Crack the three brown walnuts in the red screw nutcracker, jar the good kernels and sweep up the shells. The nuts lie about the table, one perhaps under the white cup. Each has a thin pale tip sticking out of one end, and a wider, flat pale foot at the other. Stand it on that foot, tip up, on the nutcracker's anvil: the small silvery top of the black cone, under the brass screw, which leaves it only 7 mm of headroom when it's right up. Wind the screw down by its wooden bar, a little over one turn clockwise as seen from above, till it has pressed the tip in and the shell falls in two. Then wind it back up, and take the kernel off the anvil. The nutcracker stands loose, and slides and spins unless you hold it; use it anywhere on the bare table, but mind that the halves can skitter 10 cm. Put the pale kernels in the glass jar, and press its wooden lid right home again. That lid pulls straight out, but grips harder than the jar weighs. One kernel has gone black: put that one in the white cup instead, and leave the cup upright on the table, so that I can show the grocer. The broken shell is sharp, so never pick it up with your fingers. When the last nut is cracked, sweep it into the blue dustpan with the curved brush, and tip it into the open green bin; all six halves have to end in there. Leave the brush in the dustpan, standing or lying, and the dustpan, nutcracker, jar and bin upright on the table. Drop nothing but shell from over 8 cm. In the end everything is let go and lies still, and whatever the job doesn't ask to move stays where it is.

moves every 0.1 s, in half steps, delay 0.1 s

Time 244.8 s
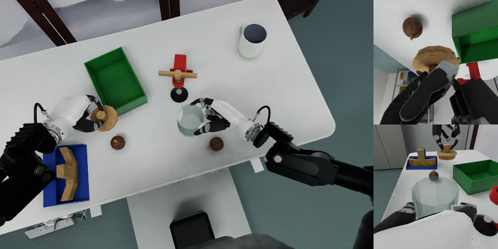C575 R503675308407534485485503599075e602631253 L433669307565576506491499600023e391593222

R561502613506512500490 L387562521497484501490
R550512622506510502490 L391568518497484501490
R541512628505510504490 L395570518498484499490
R535514621505510504490 L411568512498488499490
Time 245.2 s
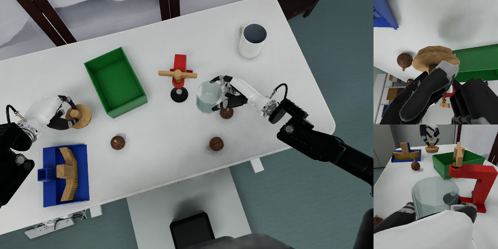C575 R517680329407536492492503600075e601630256 L410680312564576514480499598023e391600222

R531512616505510504490 L431562511497490501490
R511510573505506504490 L467550504
R494508536505502504490 L496540499
R488502511503498503524 L505522497501500498528
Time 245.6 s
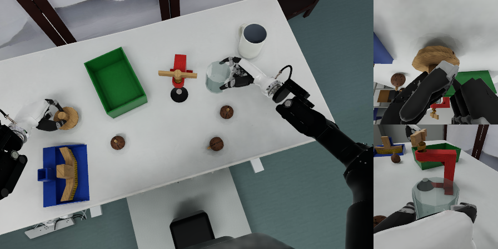C575 R523686347406535497497502600074e591633263 L398692313562577516475500597023e393609225

R492496506503500503525 L503508499501500498528
R495494503502500501515 L500502500500500500516
R496490505504500501505 L500502500500500500505
R496488507
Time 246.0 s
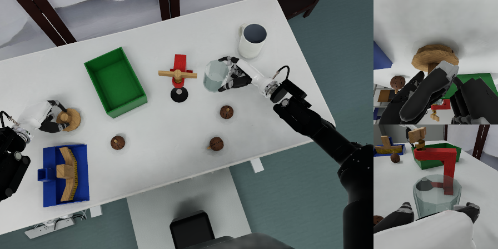C575 R523687347406535497497502600090e589634263 L398693313563576517475500597040e394610226

R497488508
R496490505
R499492504
R499496502
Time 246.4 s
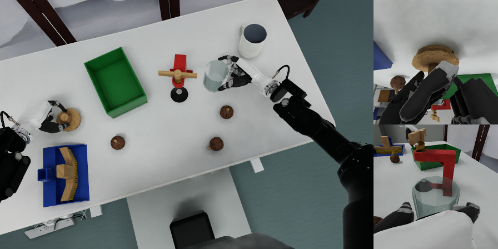C575 R522686348406535497497501600090e589634263 L398693313563576517475500597040e394610226

hold
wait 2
R518498502 L492484497
R535500501 L484468497
R554498501 L496456488501504498506
